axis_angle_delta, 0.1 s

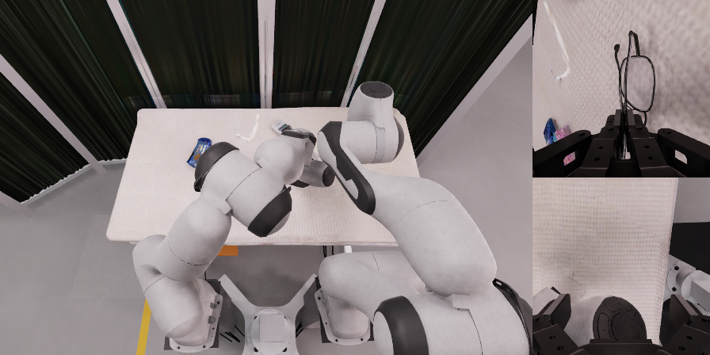R 323 -244 296, -4 0 -100, -100 0 4, 85. L 500 -43 42, 55 49 -68, -51 -45 -74, 3. Camera -144 14 1122, 48 -2 -88, -4 -100 0

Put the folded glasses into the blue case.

left position: 0.0 0.2 0.4; rotation: -0.64 0.74 0.22 2.1; gripper: 0.0
